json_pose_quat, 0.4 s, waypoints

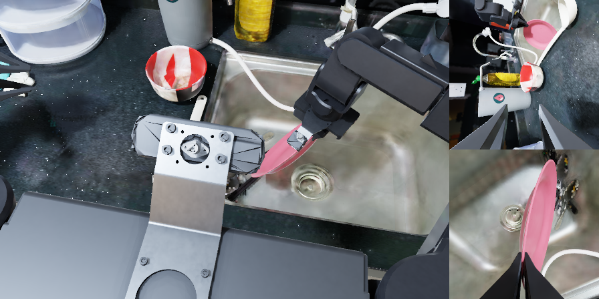R 414 -137 29, 5 6 -100, 50 86 8, 3. L 309 356 196, 40 -85 -35, -35 21 -91, 35. Camera -49 -48 660, 53 11 -84, 20 -98 0
{"right": {"position": [0.414, -0.137, 0.029], "rotation": [0.017, 0.260, 0.965, 0.035], "gripper": 0.003}, "left": {"position": [0.309, 0.356, 0.196], "rotation": [0.058, -0.271, 0.774, -0.569], "gripper": 0.035}}

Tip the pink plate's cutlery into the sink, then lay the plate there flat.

{"right": {"position": [0.415, -0.138, 0.028], "rotation": [0.034, 0.378, 0.924, 0.051], "gripper": 0.000}, "left": {"gripper": 0.036}}
